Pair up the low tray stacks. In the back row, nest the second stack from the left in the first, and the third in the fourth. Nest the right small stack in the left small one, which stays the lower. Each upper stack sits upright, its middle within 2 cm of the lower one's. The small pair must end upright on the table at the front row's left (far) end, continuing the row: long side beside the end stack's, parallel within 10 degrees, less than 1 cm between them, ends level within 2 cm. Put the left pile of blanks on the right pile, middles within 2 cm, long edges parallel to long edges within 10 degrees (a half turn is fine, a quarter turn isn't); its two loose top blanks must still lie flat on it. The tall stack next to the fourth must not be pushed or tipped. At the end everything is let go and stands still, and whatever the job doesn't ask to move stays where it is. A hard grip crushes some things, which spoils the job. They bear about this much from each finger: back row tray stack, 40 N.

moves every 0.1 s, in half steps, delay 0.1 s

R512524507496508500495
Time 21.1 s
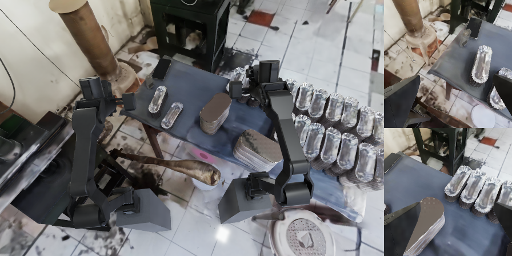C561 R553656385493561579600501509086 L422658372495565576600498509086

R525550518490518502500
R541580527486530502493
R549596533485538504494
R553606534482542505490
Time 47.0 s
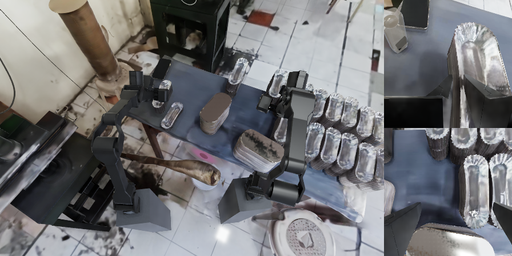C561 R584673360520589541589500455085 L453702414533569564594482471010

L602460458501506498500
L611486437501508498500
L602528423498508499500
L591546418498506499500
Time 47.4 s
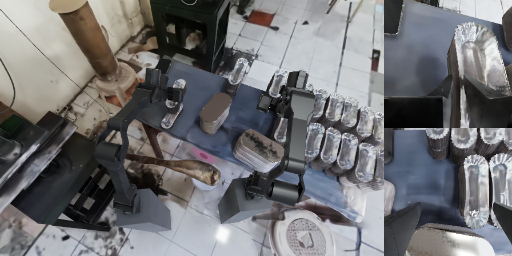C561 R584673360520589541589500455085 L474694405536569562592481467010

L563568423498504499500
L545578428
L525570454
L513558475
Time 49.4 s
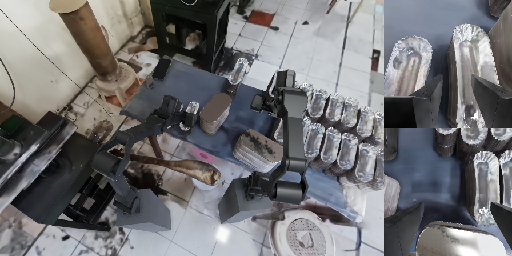C561 R576675363520590539590499455077 L485708384539570561591481464033

R374532527489498500488 L420446443498490505514
R374532527489498500494 L398452439497486507514
R377530526492498499490 L387458439496484509516
R376528528492496499493 L387456439496486509508
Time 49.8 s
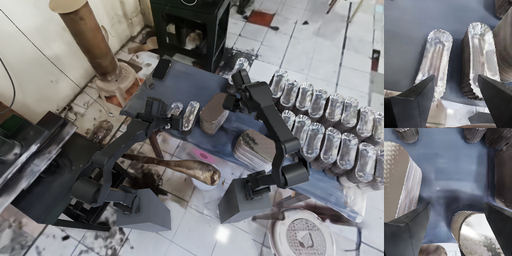C561 R551682368521592533590495458060 L468697373531572562594484471050

R377530526490496498489 L387456439496484509516
R375528526489498500493 L387456439496484509509
R375530526490498498490 L388456437495484511516
R377528526492498499493 L388454437496484509509
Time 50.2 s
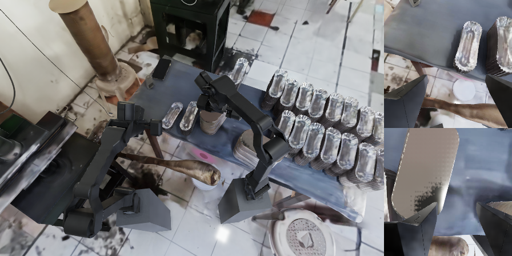C561 R529687372522593528591491460046 L448689362521575563598488481068

R377528526491496500500 L388454437498484510512
R374526527491498500500 L388454437498484510500
R377528526494496504495 L390456438496486509506
R379528525498494505495 L391456439496486509500
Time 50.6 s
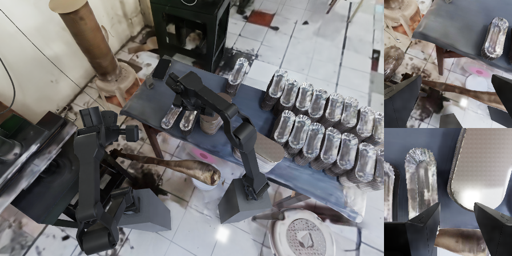C561 R504694378522595523592488462040 L425680350509577563600494492082

R403522521503492512500 L415462454497490507500
R427514516508492517500 L437474465498494505500
R462506507506496511500 L469486482
R488502503 L490496493
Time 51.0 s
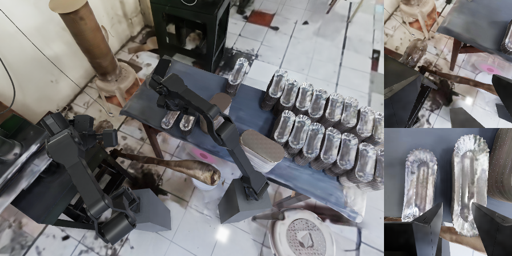C561 R484699383513596526594496466034 L407672340501579561600499500083

hold
hold
hold
hold
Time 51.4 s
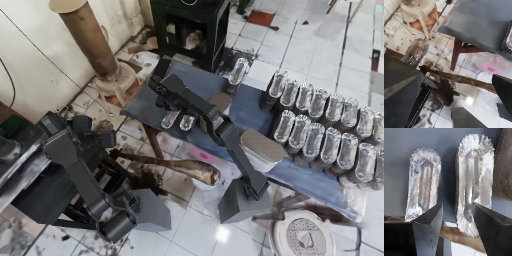C561 R483699383513596526594496467034 L407672340501579561600499500083

hold
R509518510498500495500
R517536521495500491500
R520542520494502489500
R514534513496502489500
R508530508494502493500
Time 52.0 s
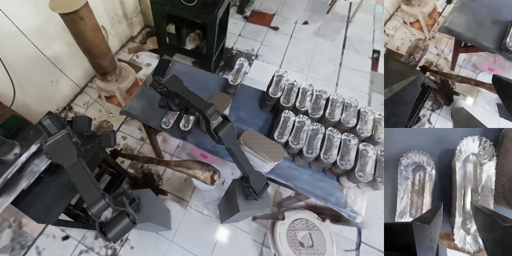C561 R486705386519596523594490467034 L407672340501579561600499500083

R506532507493502497500
R507530505495502496500
R507530505
R504520502499500497494
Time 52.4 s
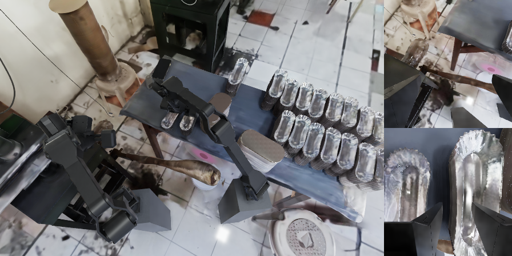C561 R487711387522596519593486465034 L407672340501579561600499500083

R502508501499500497494
R500498500500500500489
R499500502500500500489
R500500500500500500489
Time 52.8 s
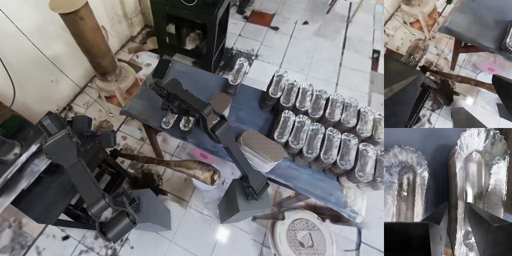C561 R488713387523595519593484465021 L407672340501579561600499500083

R500498500500500500492
R501500498500500500493
R500500500500500500495
R500500500500500500495
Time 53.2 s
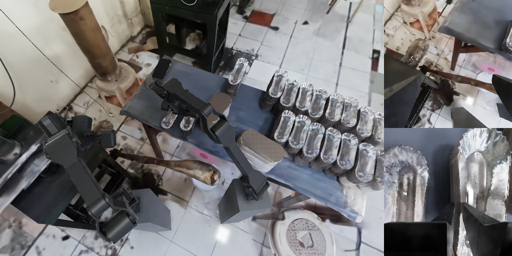C561 R488713387523595519593485465007 L407672340501579561600499500083

R500500500500500500495
R500502500500500500495
R500486500501500503504
R501472498
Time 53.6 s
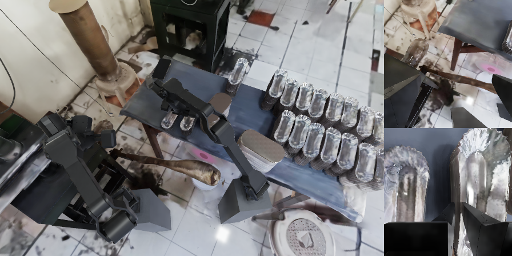C561 R487713387523595519593485465006 L407672340501579562600499500083

R498466499502498505500
R499468502504498506500
R502482501
R500494500
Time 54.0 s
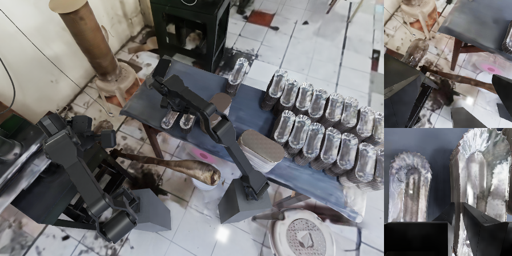C561 R487708387520596521593488466006 L407672340501579562600499500083

hold
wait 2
R509470500505498502500
R518440499509498504500
R530402500512496512500
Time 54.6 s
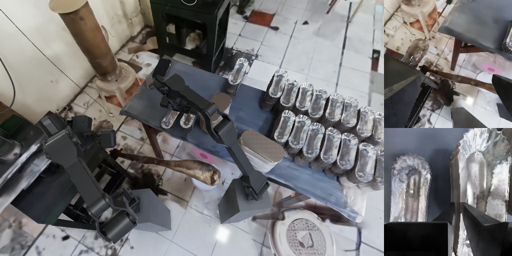C561 R488706387519596522593489466006 L407672340501579562600499500083

R538382499513494519500
R565392496511496509500
R588408495512502497500
R612448495501506492500
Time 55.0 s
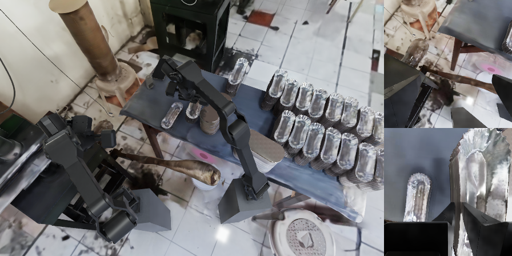C561 R498682387510594532595500468006 L407672340501579562600499500083

R629478496490510493500
R633498495486510492500
R632502493488512493500
R630516492487510490500
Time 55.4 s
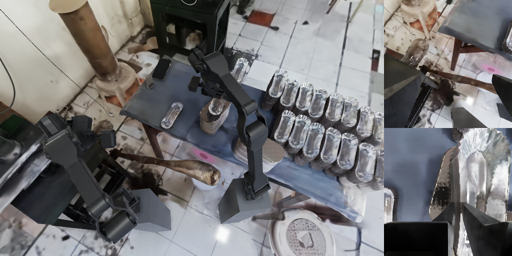C561 R520677387516595526593494463006 L407672340501579562600499500083

R629526496489512491500
R620550496492508494500
R612566499
R600584501501502498500
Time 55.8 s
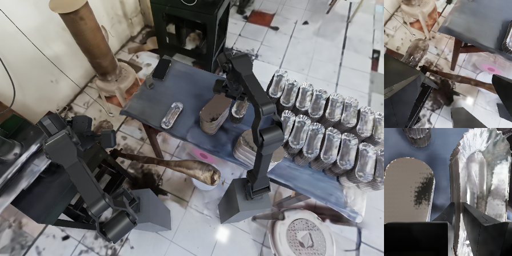C561 R549684385523596517589486457006 L407672340501579562600499500083

R591594501
R579590495502502501500
R572580490
R562558479
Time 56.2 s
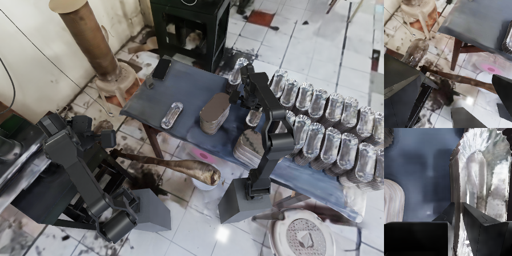C561 R567702384523596518589487456006 L407672340501579562600499500083

R551542470
R543530467
R539526467501502498500
R533520475
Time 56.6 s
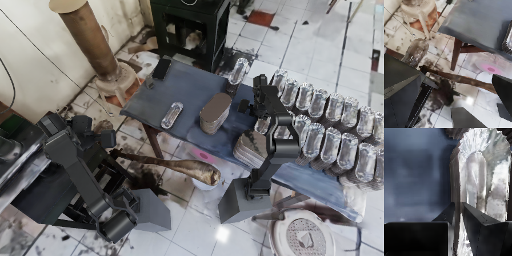C561 R577710378523596518588487455006 L407672340501579562600499500083

R525514483
R515512491
R507514494
R503510499500498500524
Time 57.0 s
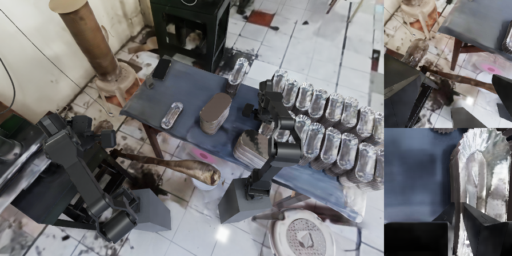C561 R581713375523595519588487455006 L407672340501579562600499500083

R501506498497500501524
R501504498497500501514
hold
hold
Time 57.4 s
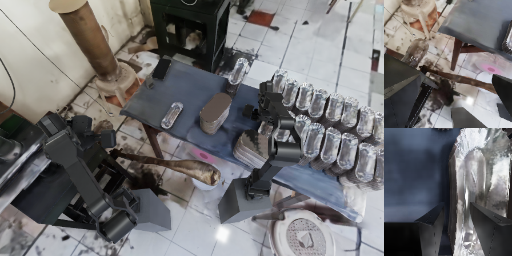C561 R581714375523596518588487455030 L407672340501579562600499500083

hold
R495474496
R488450488
R487420485508500501500
R490410478512500503500
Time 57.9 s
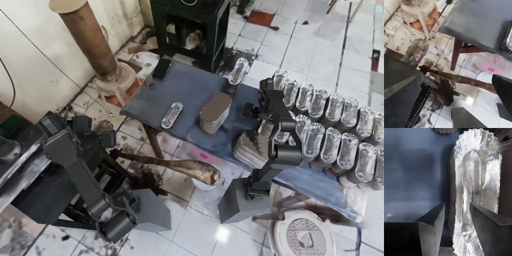C561 R580709374523596518589487456030 L407672340501579562600499500083

R496396479522500505500
R498390475524500506500
R498410479520500504500
R498434484516498503500
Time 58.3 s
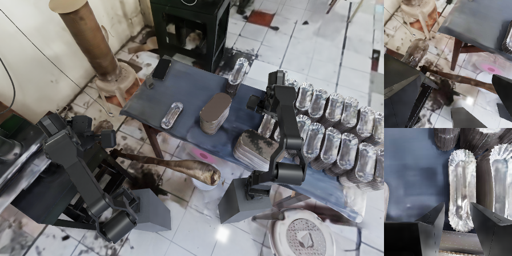C561 R579687370520593531589497454030 L407672340501579562600499500083

R500470491508498501500
R501488498
hold
hold
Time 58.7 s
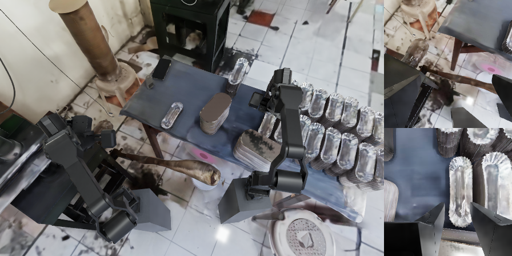C561 R579681368518591536589500455030 L407672340501579562600499500083

hold
R481502503499484497500
R464504508499468493500
R440508513498446490500
R427510518499434488500
R420510517498428486500
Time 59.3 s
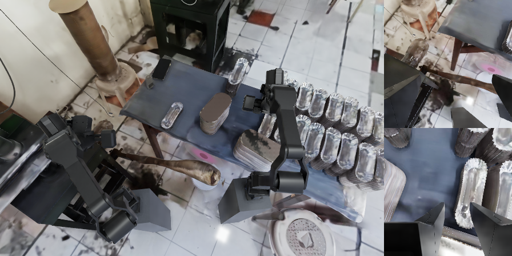C561 R573682370515591539596496473030 L407672340501579562600499500083

R418510516498428486500
R418510518498428486500
R418510518499426487500
R418510518499426487500
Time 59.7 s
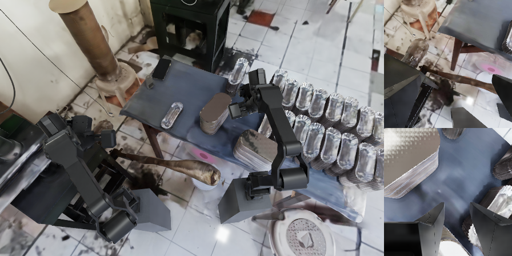C561 R554684374500591541594487530030 L407672340501579562600499500083

R418508518499426487500
R418508516498426486500
R418510516498426486500
R418510516499428487500
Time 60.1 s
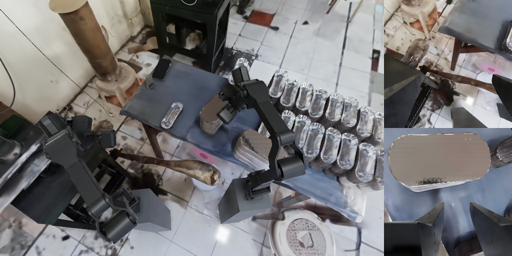C561 R538686378487592537565480573030 L407672340501579562600499500083

R418510516500428485500
R418508516500426485500
R421510515498426486500
R421514515498426486500
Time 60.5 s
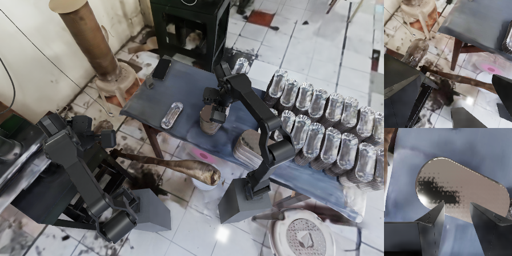C561 R521688381479594527519477595030 L407672340501579562600499500083

R422516514499426487500
R415522515500426485500
R409528519499428487500
R406536520498428486500
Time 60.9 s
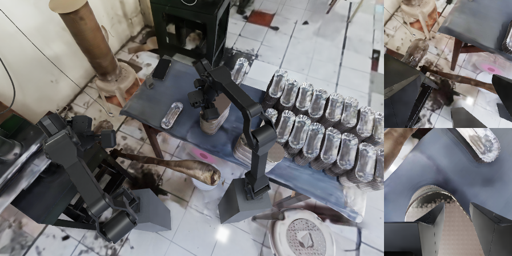C561 R507692384477596515473478594030 L407672340501579562600499500083

R404540519499426487500
R407542518505428489500
R408542520509432495500
R427534516512448499500
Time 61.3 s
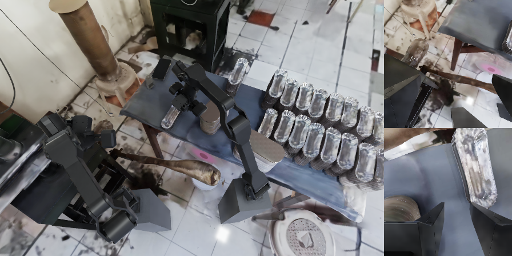C561 R487700388480598504429483568030 L407672340501579562600499500083

R448522514516462503500
R473510508510482502500
R492504503
hold
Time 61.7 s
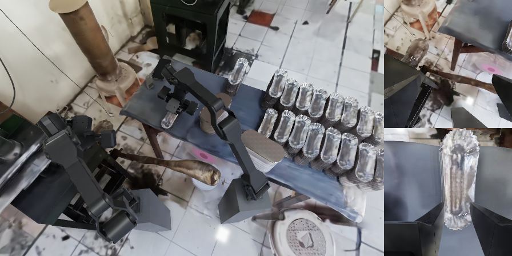C561 R475706390478597506413478543030 L407672340501579562600499500083

hold
hold
hold
hold
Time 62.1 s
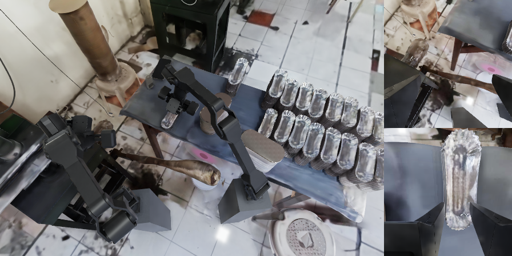C561 R476706390478597505413478544030 L407672340501579562600499500083

R500522496495498498500
R497548488487496494500
R497556488489498491500
R497546492493498490500
R495536496497498492500
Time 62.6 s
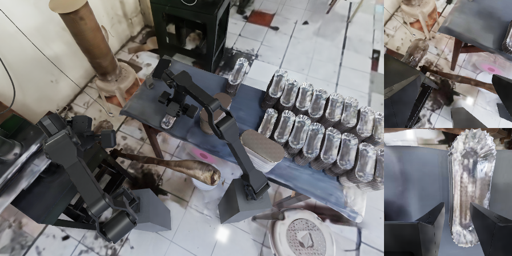C561 R476714388482598499411485544030 L407672340501579562600499500083

R496534498496500494500
R496532500
R496532500
R497520501500500500494
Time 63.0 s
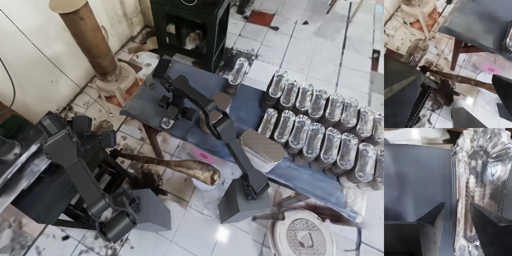C561 R475720388486599497411489544030 L407672340501579562600499500083

R500508500500500500494
R500500500500500500489
R500500500500500500489
R500500500500500500491
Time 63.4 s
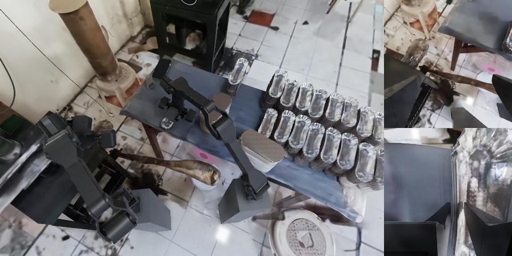C561 R475722388486599497411489544015 L407672340501579562600499500083

R500500500500500500492
R500500500500500500493
R500500500500500500493
R500500500500500500495
